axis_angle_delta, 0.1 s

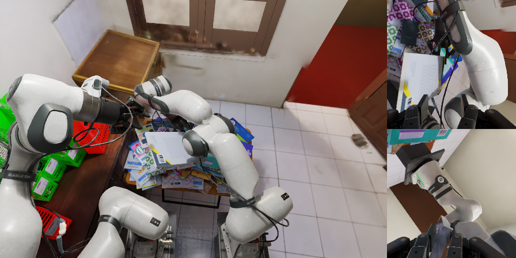R 369 26 285, -78 -61 -12, 44 -68 59, 25. L 266 195 549, 30 -61 -74, 45 -59 67, 52. Camera -151 20 1129, 56 0 -83, 1 -100 1

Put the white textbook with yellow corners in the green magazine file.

right position: -0.6 -0.2 -0.9; rotation: 0.48 0.69 -0.54 12.1; gripper: 0.0
left position: 0.9 0.0 -2.5; rotation: 0.11 -0.05 -0.99 6.5; gripper: 5.2
